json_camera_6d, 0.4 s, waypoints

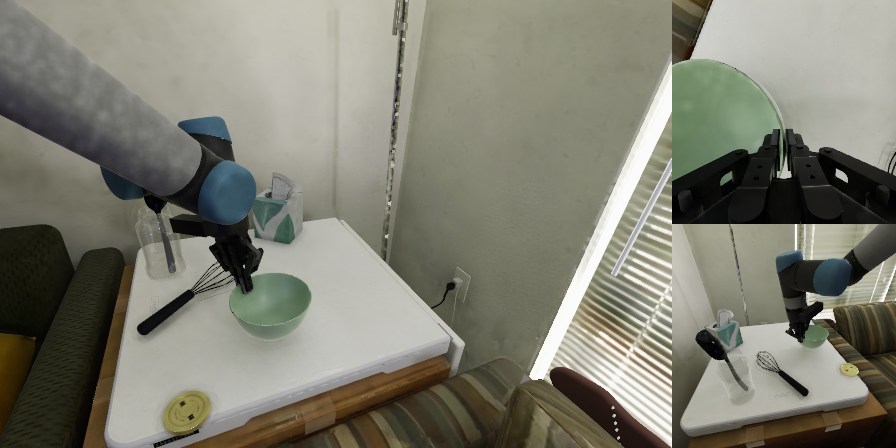R -177 113 634, 14 94 32, -83 -7 56, 6. Camera 492, 5 -89 -45
{"arm": {"position": [-0.177, 0.113, 0.634], "rotation": [-0.545, 0.346, -0.764, -0.827, -0.071, 0.558], "gripper": 0.006}}

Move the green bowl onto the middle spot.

{"arm": {"position": [-0.235, 0.120, 0.658], "rotation": [-0.545, 0.343, -0.765, -0.827, -0.069, 0.558], "gripper": 0.000}}
